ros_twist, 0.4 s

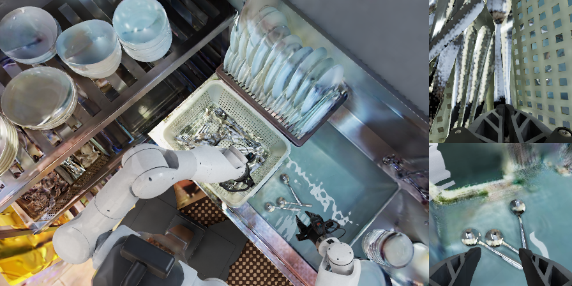R 352 -427 182, 38 45 -81, 77 -64 0, 41. L 393 -145 197, 6 -31 -95, -37 -89 27, 0. Camera 233 -88 1367, 19 9 -98, 45 -89 0

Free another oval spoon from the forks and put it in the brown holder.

right_twist: {linear: {x: 0.000, y: 0.000, z: 0.000}, angular: {x: 0.00, y: 0.00, z: 0.00}}
right_gripper: {position: 0.040}
left_twist: {linear: {x: -0.027, y: 0.013, z: 0.008}, angular: {x: 0.00, y: 0.00, z: 0.00}}
left_gripper: {position: 0.000}
